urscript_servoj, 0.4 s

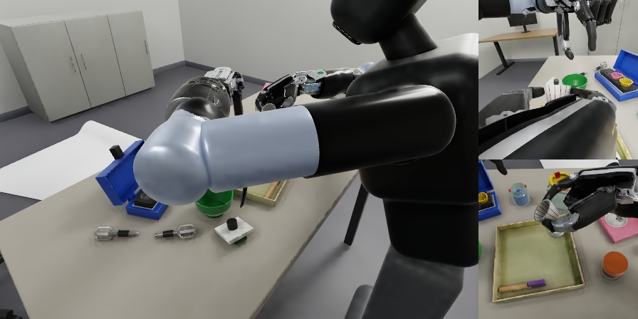R joints -69 -56 52 -111 -57 28 -2, 311 -9 183, -18 97 -15, 98 17 -12, 34, tips 1 20 144, -8 72 133, -10 40 76, -28 43 76, -45 48 72. L joints -83 68 -56 -107 -4 4 -22, 342 78 212, 11 -51 -86, 55 -69 48, 61, tips -21 -1 143, -11 73 130, 0 49 79, 16 48 69, 34 54 70. Camera -32 591 496, 49 -67 -56, -81 -59 0
servoj([-1.1978, -0.9692, 0.9148, -1.9307, -0.9898, 0.4912, -0.0383]) # right
rq_move(166) # right
set_thumb([0.001, 0.020, 0.144]) # right
set_index([-0.008, 0.072, 0.133]) # right
set_middle([-0.010, 0.040, 0.076]) # right
set_ring([-0.028, 0.043, 0.076]) # right
set_little([-0.045, 0.048, 0.072]) # right
servoj([-1.4400, 1.1784, -0.9831, -1.8717, -0.0768, 0.0646, -0.3766]) # left
rq_move(89) # left
set_thumb([-0.021, -0.001, 0.143]) # left
set_index([-0.011, 0.073, 0.130]) # left
set_middle([0.000, 0.049, 0.079]) # left
set_ring([0.016, 0.048, 0.069]) # left
set_little([0.034, 0.054, 0.070]) # left

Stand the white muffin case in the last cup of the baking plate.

servoj([-1.3079, -0.7435, 0.9575, -1.6737, -0.9047, 0.3656, 0.0893]) # right
rq_move(255) # right
servoj([-1.4440, 1.1216, -0.9936, -1.8925, -0.1059, 0.0978, -0.3463]) # left
rq_move(74) # left
set_thumb([-0.021, 0.000, 0.143]) # left
set_index([-0.011, 0.072, 0.130]) # left
